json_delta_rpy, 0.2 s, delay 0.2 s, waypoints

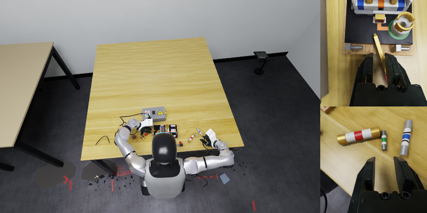R 238 -280 38, 58 51 -63, 65 -76 -1, 25. L 312 88 32, -1 -63 -78, -100 1 1, 16. Camera -199 20 1181, 53 -1 -85, -3 -100 -1

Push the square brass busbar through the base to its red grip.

{"right": {"position": {"x": 0.8, "y": -0.8, "z": 0.1}, "rotation": {"roll": -0.4, "pitch": -0.3, "yaw": -0.4}}, "left": {"position": {"x": 1.0, "y": 14.6, "z": 2.3}, "rotation": {"roll": -0.3, "pitch": -0.4, "yaw": -0.2}, "grip": 0.19}}
